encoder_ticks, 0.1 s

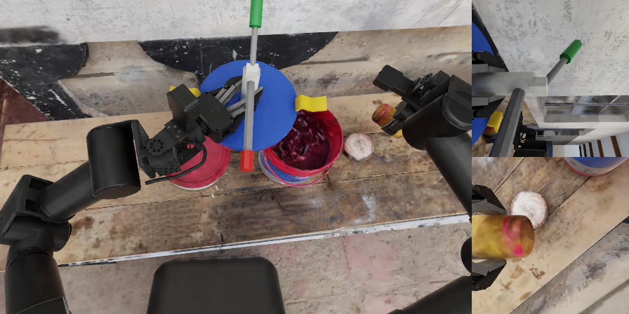R joints 98 -111 -100 -93 0 60 77, 509 -489 155, 20 -7 -98, 79 -58 20, 64. L joints -49 33 -41 -130 74 35 27, 464 -66 373, 65 -76 3, -76 -65 2, 30. Camera 151 -4 865, 33 -6 -94, -2 -100 5
3158,781,907,991,2047,2733,2923,64,1485,2428,1579,565,2885,2451,2358,30

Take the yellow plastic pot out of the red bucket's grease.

3190,761,925,1085,2047,2809,2902,50,1474,2294,1522,601,2824,2487,2448,0
